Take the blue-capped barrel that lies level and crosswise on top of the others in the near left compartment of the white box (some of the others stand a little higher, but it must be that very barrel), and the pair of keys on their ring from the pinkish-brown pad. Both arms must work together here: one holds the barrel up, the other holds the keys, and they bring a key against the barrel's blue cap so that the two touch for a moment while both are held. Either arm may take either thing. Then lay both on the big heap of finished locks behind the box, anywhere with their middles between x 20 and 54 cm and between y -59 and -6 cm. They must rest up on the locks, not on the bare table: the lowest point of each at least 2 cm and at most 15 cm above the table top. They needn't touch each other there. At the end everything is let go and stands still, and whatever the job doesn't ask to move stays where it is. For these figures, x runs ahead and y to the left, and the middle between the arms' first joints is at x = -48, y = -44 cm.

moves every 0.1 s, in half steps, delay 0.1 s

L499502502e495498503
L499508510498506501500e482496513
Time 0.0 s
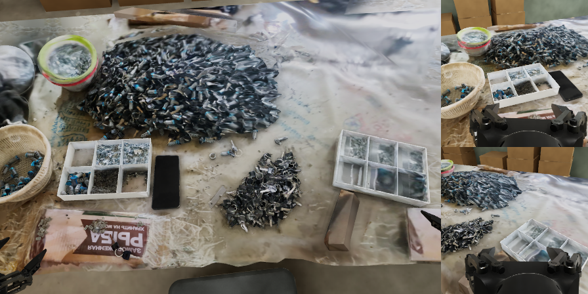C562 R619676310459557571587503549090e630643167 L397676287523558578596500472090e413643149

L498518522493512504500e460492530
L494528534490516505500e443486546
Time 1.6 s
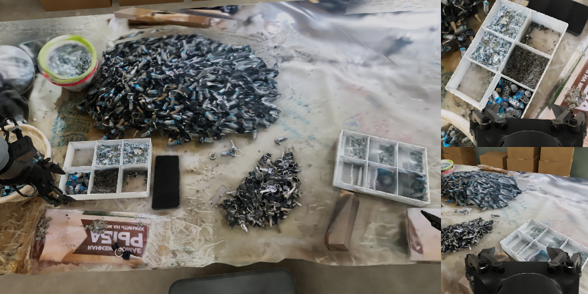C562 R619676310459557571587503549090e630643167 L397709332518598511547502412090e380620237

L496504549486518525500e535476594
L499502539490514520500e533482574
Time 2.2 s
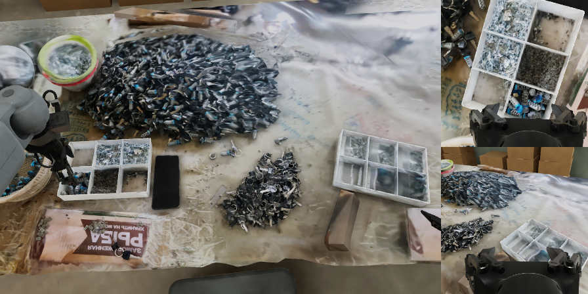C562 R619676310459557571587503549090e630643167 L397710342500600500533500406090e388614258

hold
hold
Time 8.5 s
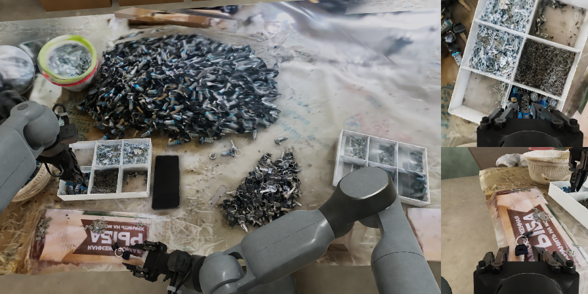C562 R435725288418553522526500597042e580664306 L397723342499600500534500406024e389615261

R498508501 L500510500
R496508499e503518490 L500510500
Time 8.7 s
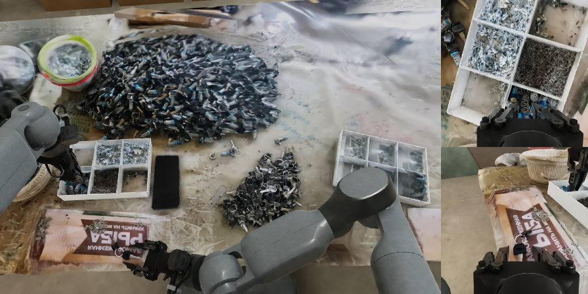C562 R435726288418553522526500597042e580664306 L397724342499600500534500406024e390615261

R497506497e505520489 L502508501
L502504501
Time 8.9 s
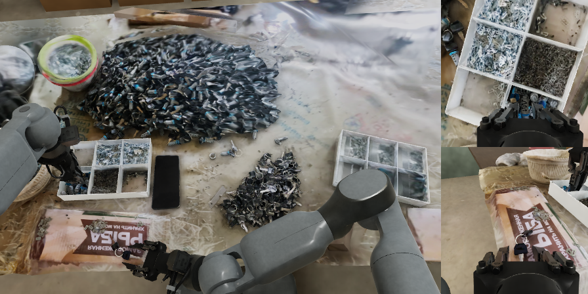C562 R435726288418553522525500597042e580666305 L397725342499600500534500406024e390616261

hold
hold
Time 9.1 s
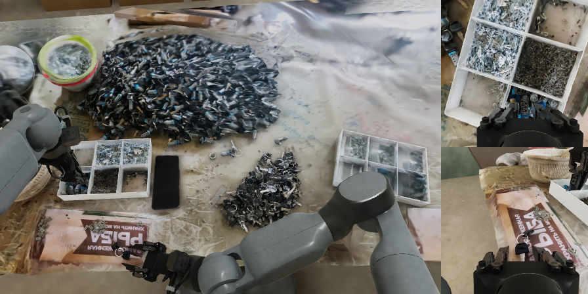C562 R435727288418553522526500597042e580667305 L397725342499600500534500406024e390616261

hold
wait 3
R500500500500500500460 L500500500500500500476
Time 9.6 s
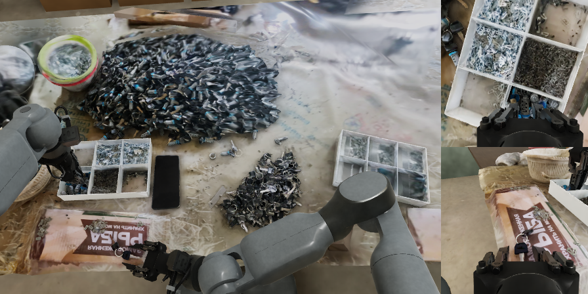C562 R435727288418553522526500597042e580667304 L397725342499600500534500406024e390616261

R500500500500500500460 L500500500500500500476
R500500500500500500470 L500500500500500500486
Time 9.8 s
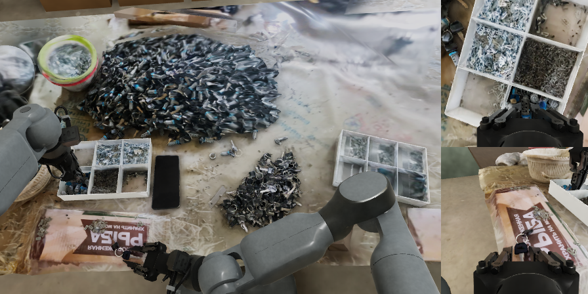C562 R435727288418553522526500597026e580667304 L397725342499600500534500406014e390616261

R500500500500500500479 L500500500500500500488
R500500500500500500479 L500500500500500500488
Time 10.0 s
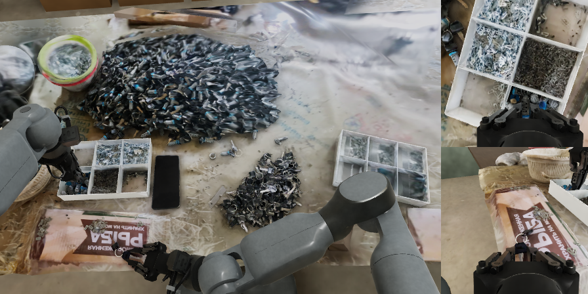C562 R435727288418553522526500597022e580667304 L397725342499600500534500406013e390616261

R500500500500500500479 L500500500500500500488
R500480500 L500482500
R500462500 L500462500
R502430515 L498434501
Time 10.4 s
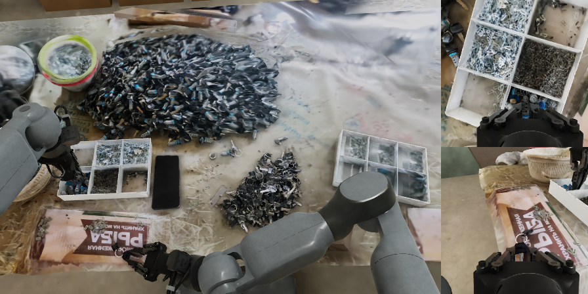C562 R435725288418554521526501597022e581666305 L397723342500600500534500406013e390615261

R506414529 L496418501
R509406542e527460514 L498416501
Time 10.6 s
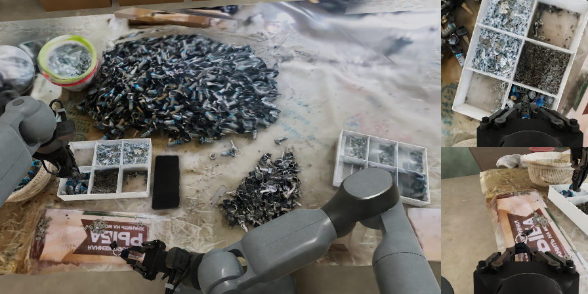C562 R435719289418554521525501597022e582663306 L397716342500600500534500406012e389612259

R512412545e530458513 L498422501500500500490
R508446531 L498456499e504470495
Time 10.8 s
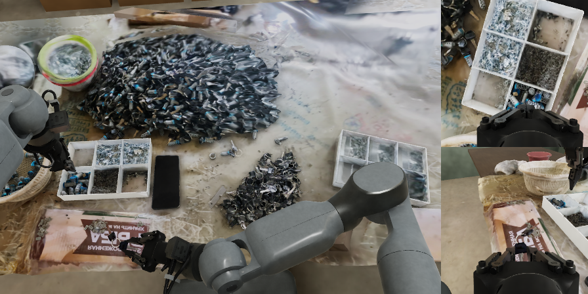C562 R436710293418554521525501597022e584660307 L397707342500600500534500406000e389609258

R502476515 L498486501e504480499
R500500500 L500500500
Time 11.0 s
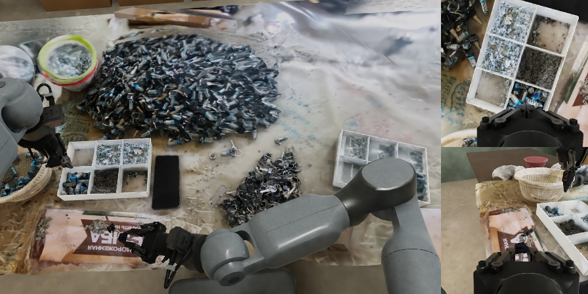C562 R437706296418553522526500597022e586657308 L397704342500600500534500406000e389607258

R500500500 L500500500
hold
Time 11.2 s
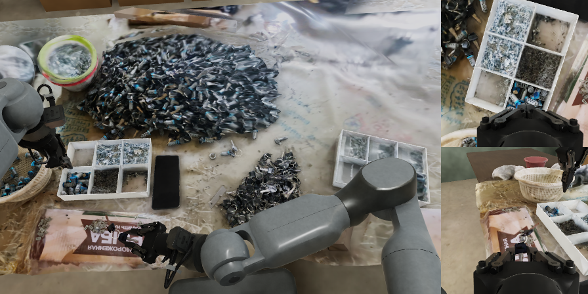C562 R437706296418553522526500597022e586657308 L397704342500600500534500406000e389606258

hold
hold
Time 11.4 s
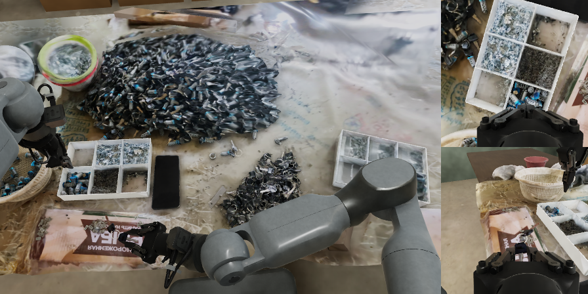C562 R437706295418553522526500597022e586657308 L397704342500600500534500406000e390606258

L491506495500506500540
L486512492500512500540
L490510493500508500540
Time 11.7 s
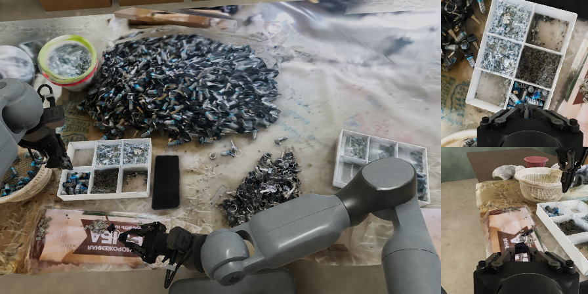C562 R437706296418553522526500597022e586657308 L396704342500600500531500405017e389606258

L492510493500508500523
L490510493500512500510e501490498
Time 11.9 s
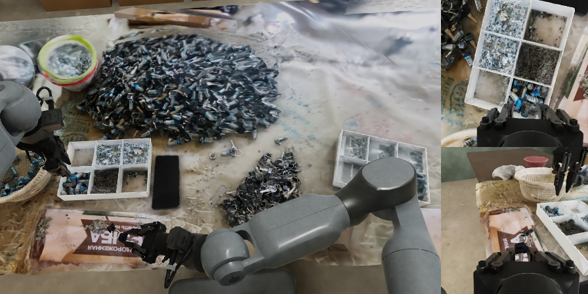C562 R437706296418553522526500597022e586657308 L396705341500600500528500404043e389606257

L486514490500510500500e501488498
L488510492499510502500
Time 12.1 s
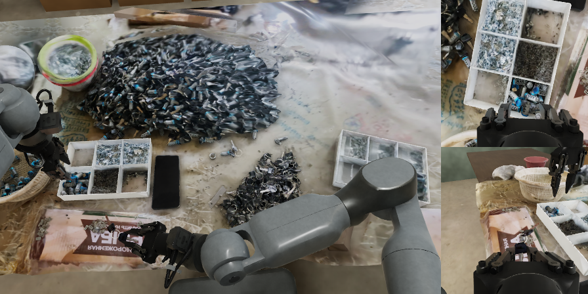C562 R437706296418553522526500597022e586657308 L394706341500600501524500403049e389606256

L492508493499510502500
L495504496
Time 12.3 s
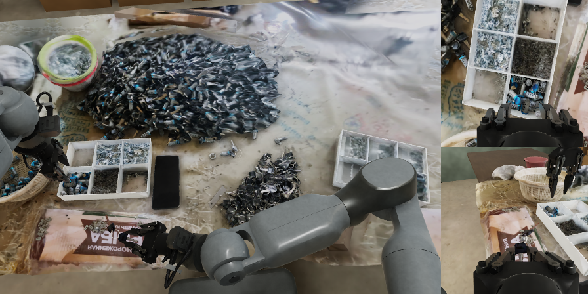C562 R437706296418553522526500597022e586657308 L393707340500600500520500402049e389605256

L495506496500504500500
L493506496500506500500
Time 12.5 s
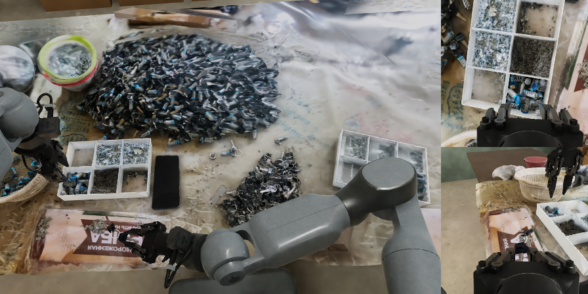C562 R437706296418553522526500597022e586657308 L393708340500600501519501402049e389605256

L492508493500506500500
L492508493500506500500
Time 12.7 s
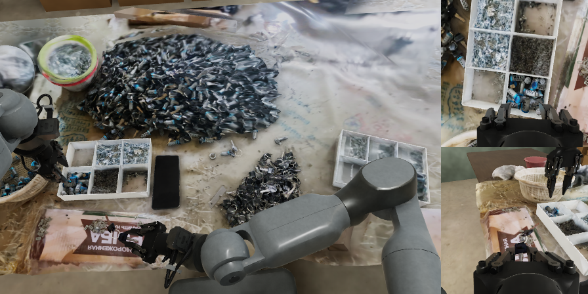C562 R437706296418553522526500597022e586657308 L392708339500600501516501401049e388605256

L492508493498508499500e504490501
L493508494498506499500e505488504
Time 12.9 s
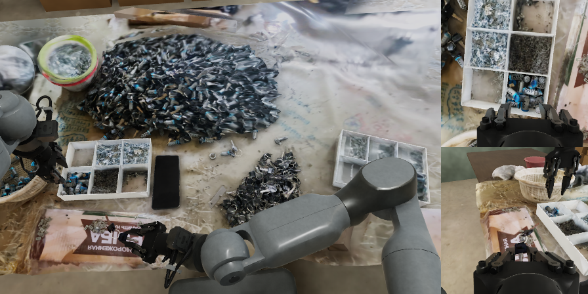C562 R437706296418553522526500597022e586657308 L392709339500600501514501401049e388605255

L490506497499506502500
L492504498500506500500
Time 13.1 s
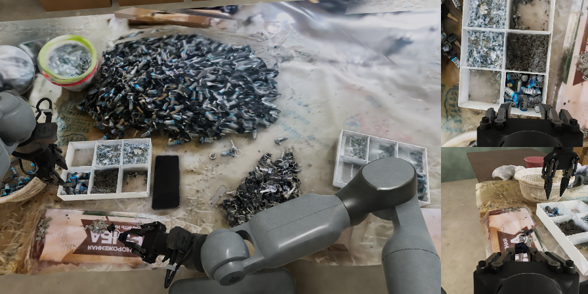C562 R437706296418553522526500597022e586657308 L391710338500600500512500401049e389604256

L493504496
L491506495500504500500
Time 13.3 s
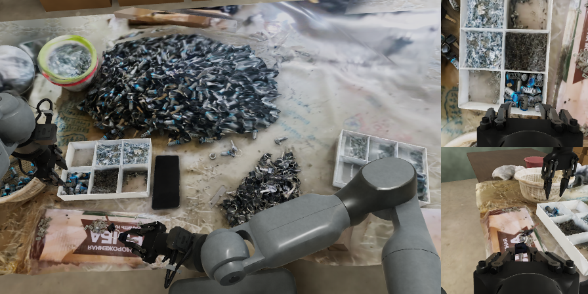C562 R437706296418553522526500597022e586657308 L391710338500600500509500400049e389604255

L491506495499506502500
L491508495499506502500
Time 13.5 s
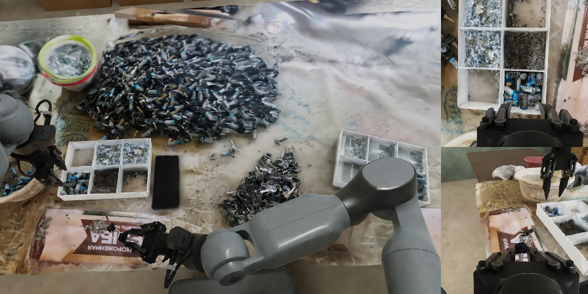C562 R437706296418553522526500597022e586657308 L390710338500600500508500400049e388604255

L495506496500506500500
L497504495
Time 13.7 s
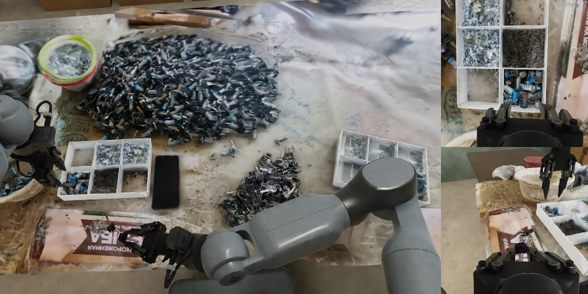C562 R437706296418553522526500597022e586657308 L389711338500600500505500400049e388605255

L499502498
Le503492503
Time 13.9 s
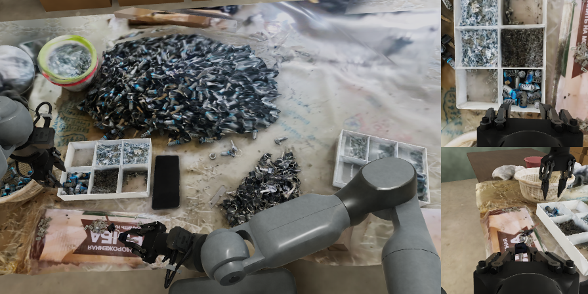C562 R437706296418553522526500597022e586657308 L389711337500600500505500400049e388605255

hold
hold
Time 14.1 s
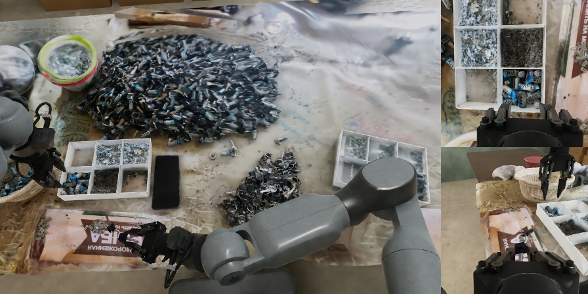C562 R437706296418553522526500597022e586657308 L389711337500600500505500400049e388604255

hold
hold
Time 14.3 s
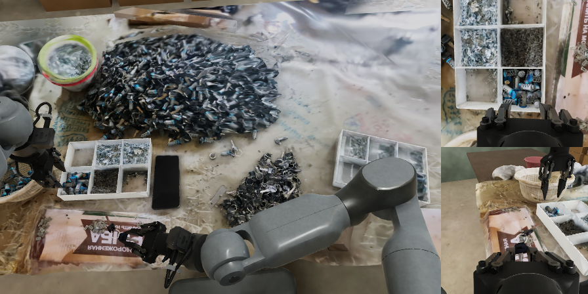C562 R437706296418553522526500597022e586657308 L389711337500600500505500400049e388604255

hold
L498504499500500500472
L498508501500502500472
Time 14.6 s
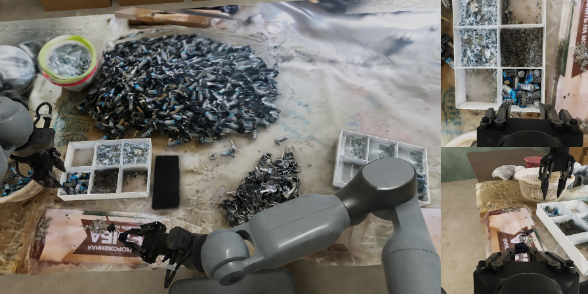C562 R437706296418553522526500597022e586657308 L389711337500600500504500400046e389604255

L496510501500502500480
L496510499500502500495
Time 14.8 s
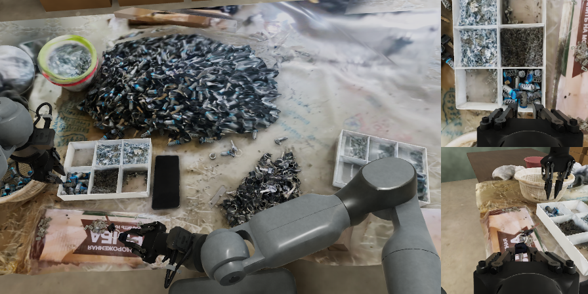C562 R437706296418553522526500597022e586657308 L389712337500600500504500400024e389604255

L496510501
L496510501
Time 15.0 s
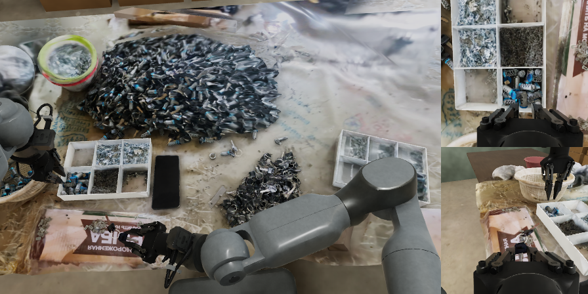C562 R437706296418553522526500597022e586657308 L388713337500600500503500400022e389604255

L496510501
L498510501500502500500
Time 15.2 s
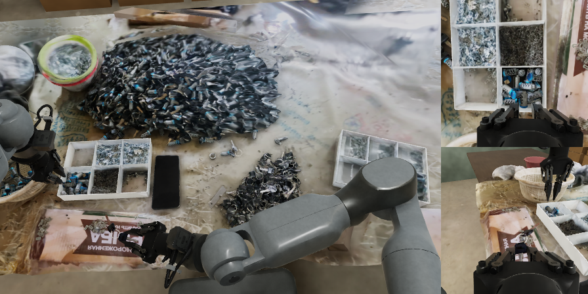C562 R437706296418553522526500597022e586657308 L388714338500600500503500400022e389605256

L498510499
L496510499500502500500
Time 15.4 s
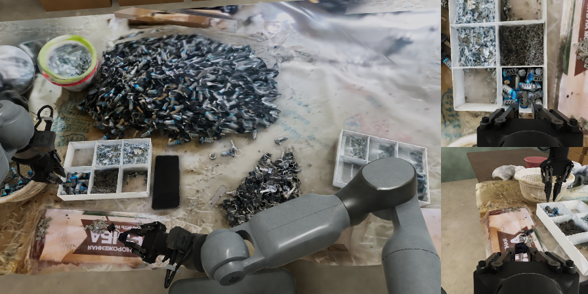C562 R437706296418553522526500597022e586657308 L388715338500600500502500400022e389605256

L496510501
L496510501499502502500
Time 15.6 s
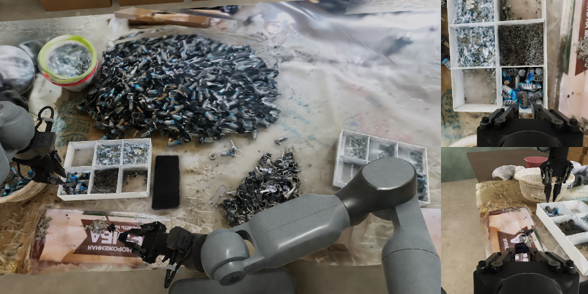C562 R437706296418553522526500597022e586657308 L388716338500600500501500400022e389605256

L498510499
L498510499
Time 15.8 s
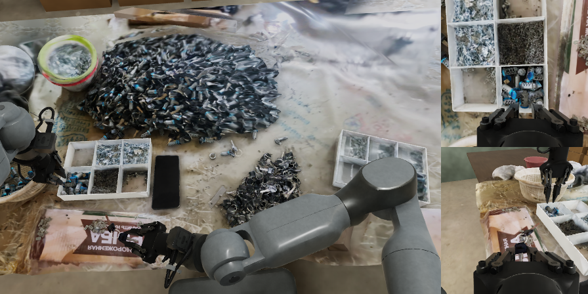C562 R437706296418553522526500597022e586657308 L387717338500600500501500400022e389606257

L498512499
L498512499
